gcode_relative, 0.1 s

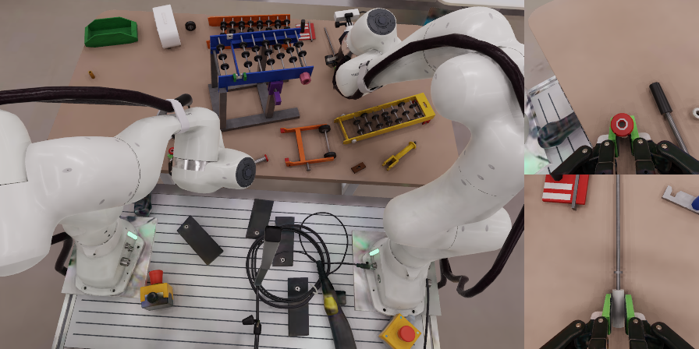R 576 -235 16, 38 10 -92, 25 -97 0, 14. L 218 244 18, 40 66 -64, 86 -51 0, 12. Camera -258 -27 1010, 40 1 -92, 6 -100 1

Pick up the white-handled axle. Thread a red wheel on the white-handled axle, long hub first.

T1 G91 G1 X-4.6 Y-0.8 Z9.0 A-0.3 B0.4 C0.5 S0.0
T2 G91 G1 X0.6 Y-2.3 Z8.4 A-0.8 B0.3 C0.0 S0.0
